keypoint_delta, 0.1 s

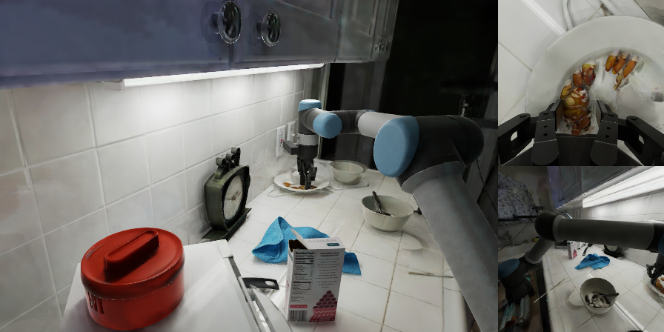R 219 464 1095, 3 100 0, -22 1 98, 41. Camera 500, 1 34 94, 100 -2 0

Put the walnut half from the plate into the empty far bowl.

R500500500500501500498499508
